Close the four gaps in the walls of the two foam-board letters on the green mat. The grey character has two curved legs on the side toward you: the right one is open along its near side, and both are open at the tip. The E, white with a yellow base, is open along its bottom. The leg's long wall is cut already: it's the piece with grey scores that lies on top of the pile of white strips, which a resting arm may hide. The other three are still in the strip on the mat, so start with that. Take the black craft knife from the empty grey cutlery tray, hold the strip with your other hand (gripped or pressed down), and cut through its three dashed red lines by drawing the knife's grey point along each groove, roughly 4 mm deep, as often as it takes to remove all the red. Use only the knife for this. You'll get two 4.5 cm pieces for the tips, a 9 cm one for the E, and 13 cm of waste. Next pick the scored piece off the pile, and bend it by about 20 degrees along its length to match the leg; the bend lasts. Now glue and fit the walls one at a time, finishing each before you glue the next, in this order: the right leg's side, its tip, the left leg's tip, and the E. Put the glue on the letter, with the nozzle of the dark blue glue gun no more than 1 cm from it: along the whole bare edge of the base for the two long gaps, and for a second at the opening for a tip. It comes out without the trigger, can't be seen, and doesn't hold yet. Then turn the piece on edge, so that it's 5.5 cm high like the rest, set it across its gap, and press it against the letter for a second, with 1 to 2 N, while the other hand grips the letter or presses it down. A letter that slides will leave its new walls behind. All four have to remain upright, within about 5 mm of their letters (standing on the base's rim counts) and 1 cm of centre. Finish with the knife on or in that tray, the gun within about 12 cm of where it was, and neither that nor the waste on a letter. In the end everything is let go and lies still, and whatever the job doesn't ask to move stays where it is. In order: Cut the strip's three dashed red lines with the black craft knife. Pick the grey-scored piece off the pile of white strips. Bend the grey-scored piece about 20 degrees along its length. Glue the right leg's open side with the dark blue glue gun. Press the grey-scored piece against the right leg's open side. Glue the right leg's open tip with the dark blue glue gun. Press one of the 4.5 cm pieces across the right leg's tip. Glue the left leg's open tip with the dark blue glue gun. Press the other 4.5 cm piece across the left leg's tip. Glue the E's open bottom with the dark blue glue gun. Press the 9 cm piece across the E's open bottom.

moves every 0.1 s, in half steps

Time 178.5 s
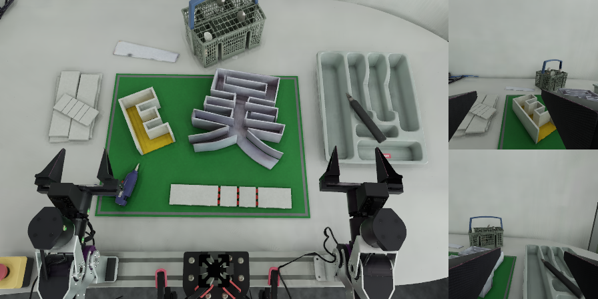C569 R579660313503502600600494497089 L428662309500505600600499500088

R500492508500500500461 L500492508500500500490
R501484518500500500461 L499484518500500500490
R501480533497500500476 L499482533497500500494
R501478544497500500494 L500482542
R504484555 L506490554492500500500
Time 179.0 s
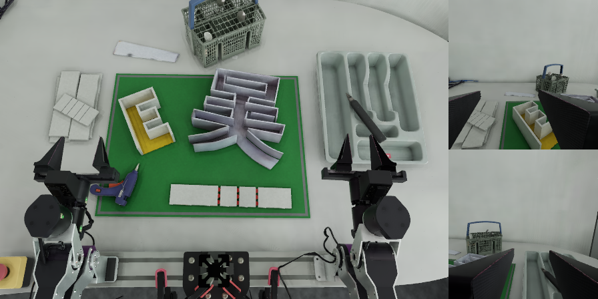C569 R579653319503499600600494497050 L428656316500503600600499500079

R507492564492500497500 L508496559490502501500
R514510554479496490500 L521514544482512510500
R518520541469494483500 L530526524475520517500
R528518531467496482500 L534524511476524518500
R525514528469494480500 L534516508479524518500
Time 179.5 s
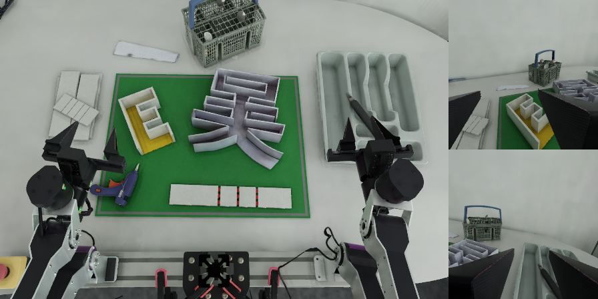C569 R582655328499517599599484504050 L434659323511517598599509487079

R530518527469494480500 L535520504479522518500
R528518525470492482500 L535520501477522520500
R535524524467488487500 L541522499479526518500
R538528524467486493500 L540520497480528517500
R547530521467486493500 L540524494480530514500
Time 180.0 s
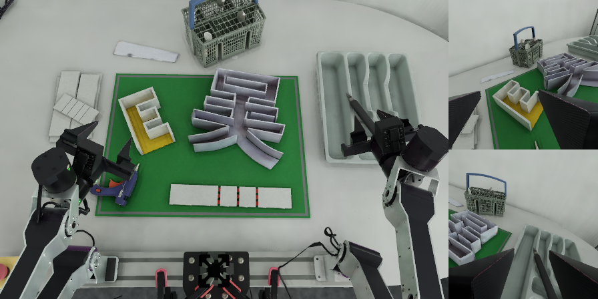C569 R588661333493543590594472520050 L443664323526537589590523464079

R545532517467484493500 L540526492480530514500
R555538513472482503500 L538528487480530514500
R562544511475478511500 L540528486482530513500
R548534508482490510500 L524516493487516507500
R548532506487494513500 L521516490489516506500
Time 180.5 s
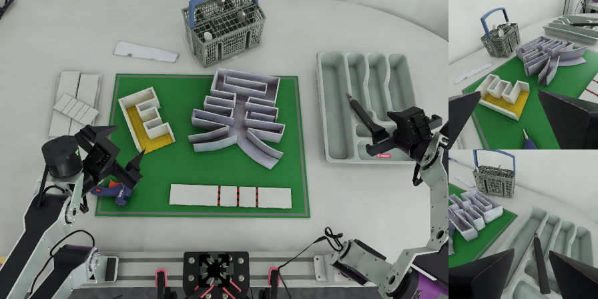C569 R600670335477561575588481543050 L451671320541554574575525439079

R551534500490484516500 L525520486487522510500
R555538499489490514500 L524520487489520508500
R557540497494494520500 L524518487489520506500
R561540496500490523500 L525520483487522504500
R568546494499492524500 L525522483489522503500
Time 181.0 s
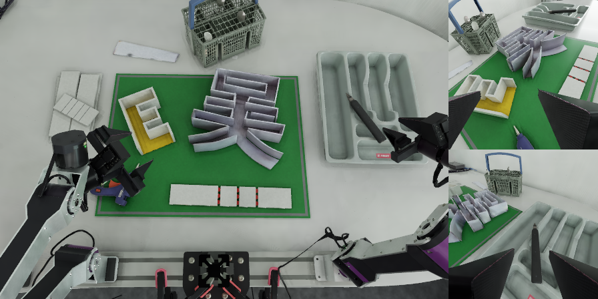C569 R612677334459559570584494554050 L457675316550562560561524424079

R542532497499498516500 L528528477487528504500
R518516501499502507500 L533532470483532506500
R503502503 L535536467483534506500
L535536467483534506500
L534538463482534501500
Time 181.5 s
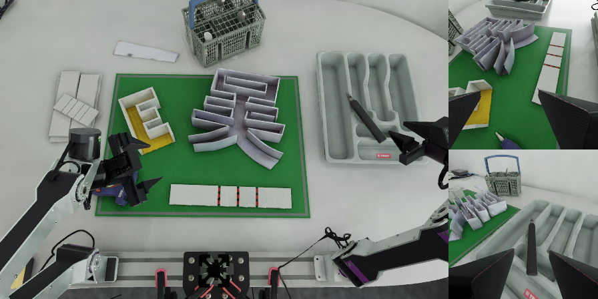C569 R616680334457558569584499554050 L465683308561570536535517408079

L535538462482536499500
L530540465483532497500
L525536469486526497500
L520530472487522499500
L513518482492512500500
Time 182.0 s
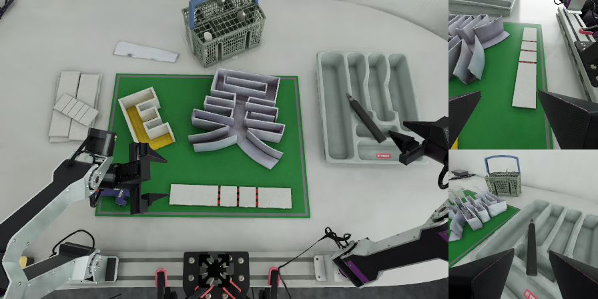C569 R616680334456557569584499554050 L471690301569571514512508401079

L510514487492510500500
L511512486496512499500
L511514486493510499500
L510512487494510500500
L508512486494510500500
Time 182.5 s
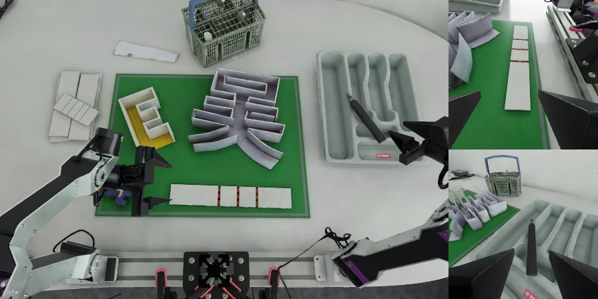C569 R616680334456557569584499554050 L473693298570571505503504400079

L510510487496510499500
L508510489496510499500
L506508492494506500500
L504504496
hold
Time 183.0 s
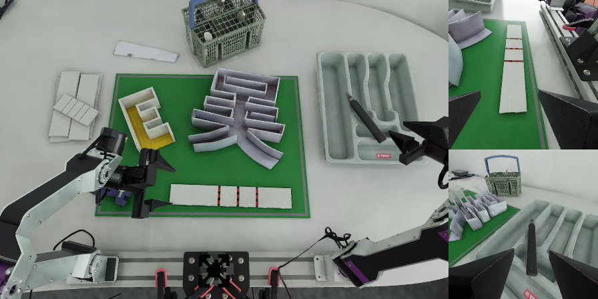C569 R616680334456557569584499554050 L474694297571571500498502400079

hold
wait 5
R489520520 L508516497
R479540538 L517532497
R475540531 L514532494
R473546530 L514536492
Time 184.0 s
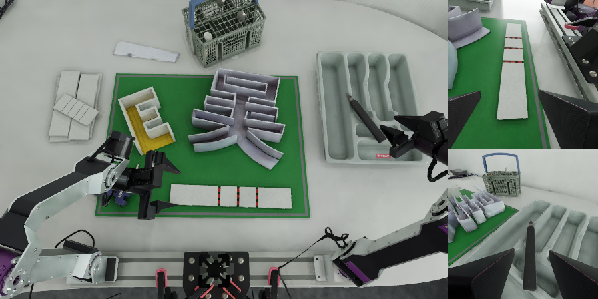C569 R613685341457556570584498554050 L478698296572570499498501400079

R475550540 L517540494
R473544530 L511536494
R476542521 L503538494
R480544525 L500544497
R480544523 L499538496
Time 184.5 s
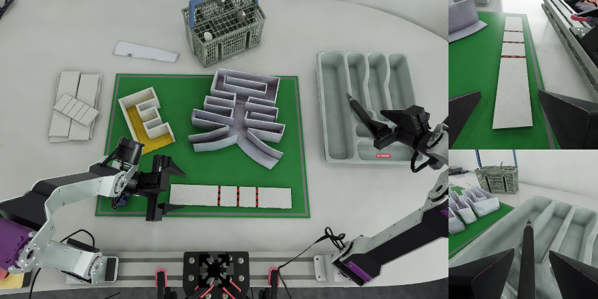C569 R609694349457556571584497554050 L480706296572570499497502400079

R482544516 L496526493
R489530508 L497514497
R492520503 L497512500
R494512500 L497508500
R494512500 L497506500
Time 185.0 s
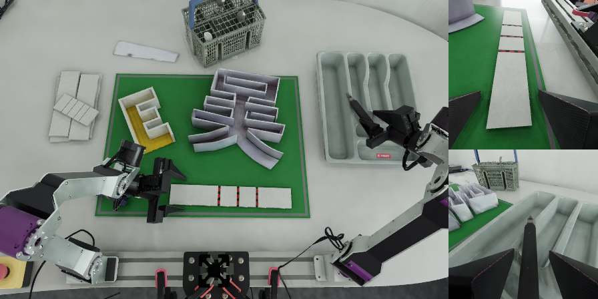C569 R607699351456556570584498554050 L480709296571570498497501400079

R496510499497500500460 L497504500501500501460
R497508497497500500460 L499502501501500501460
R497504497497500500465 L499502501501498501460
R497504497499500501479 L499502501501498501460
R497504497499500501479 L497502500500500500468
